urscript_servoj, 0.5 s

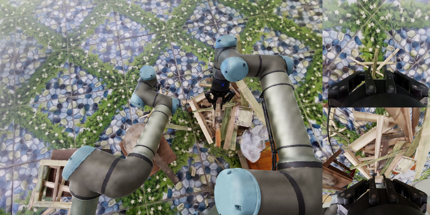R joints 75 -62 73 -68 -98 -179, 527 -325 390, -57 0 -82, -19 -97 13, 26. L joints 58 -34 64 -120 -94 107, 727 -41 140, -3 -5 -100, 66 -75 2, 40. Camera 365 -12 1180, 26 -6 -96, -20 -98 0
servoj([1.3041, -1.0766, 1.2676, -1.1783, -1.7169, -3.1186]) # right
rq_move(179) # right
servoj([1.0044, -0.5952, 1.1235, -2.0990, -1.6388, 1.8720]) # left
rq_move(138) # left

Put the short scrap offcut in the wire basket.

servoj([1.2776, -0.9921, 1.3604, -1.2028, -1.8995, -3.4670]) # right
rq_move(254) # right
servoj([1.0068, -0.4707, 1.0838, -2.1663, -1.6119, 1.9835]) # left
rq_move(139) # left
